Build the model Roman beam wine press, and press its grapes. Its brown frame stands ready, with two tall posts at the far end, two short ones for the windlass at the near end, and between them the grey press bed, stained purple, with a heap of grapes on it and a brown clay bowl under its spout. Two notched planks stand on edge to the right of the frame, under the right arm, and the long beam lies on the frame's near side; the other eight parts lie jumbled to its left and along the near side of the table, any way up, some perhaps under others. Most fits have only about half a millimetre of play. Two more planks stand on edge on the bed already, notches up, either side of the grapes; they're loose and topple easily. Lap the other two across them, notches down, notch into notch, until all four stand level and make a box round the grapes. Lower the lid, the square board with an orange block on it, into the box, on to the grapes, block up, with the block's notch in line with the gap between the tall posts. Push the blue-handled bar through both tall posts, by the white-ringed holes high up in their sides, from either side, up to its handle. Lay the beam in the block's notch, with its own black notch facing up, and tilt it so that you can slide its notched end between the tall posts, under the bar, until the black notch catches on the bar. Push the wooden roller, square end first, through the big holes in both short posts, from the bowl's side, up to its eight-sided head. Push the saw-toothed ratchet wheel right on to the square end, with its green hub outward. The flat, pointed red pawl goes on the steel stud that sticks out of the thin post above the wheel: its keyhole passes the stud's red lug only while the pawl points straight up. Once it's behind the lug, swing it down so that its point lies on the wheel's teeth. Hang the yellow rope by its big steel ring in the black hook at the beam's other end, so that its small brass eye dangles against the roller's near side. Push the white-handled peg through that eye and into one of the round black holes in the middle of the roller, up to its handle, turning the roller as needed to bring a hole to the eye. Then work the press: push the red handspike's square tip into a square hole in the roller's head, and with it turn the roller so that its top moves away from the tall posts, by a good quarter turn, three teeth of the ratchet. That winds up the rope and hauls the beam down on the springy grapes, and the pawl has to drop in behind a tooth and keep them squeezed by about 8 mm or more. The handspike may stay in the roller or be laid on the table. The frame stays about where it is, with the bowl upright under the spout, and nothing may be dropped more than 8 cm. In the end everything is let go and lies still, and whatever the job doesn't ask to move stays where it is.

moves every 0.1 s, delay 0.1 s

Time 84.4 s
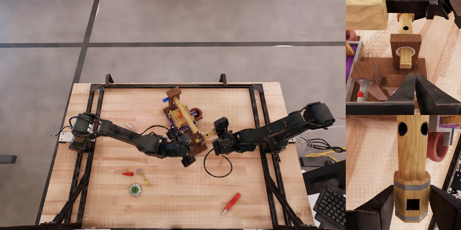C565 R551743347469571563470429564032 L520735327569562537549498413000

R496500498
R496500497
R496500497
R496500498
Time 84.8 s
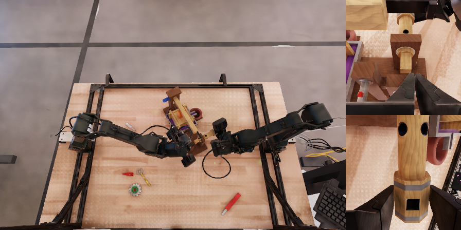C565 R549743346469571563470429564032 L520735327569562537549498413000

R495500498
R496500498
R496500497
R496500498
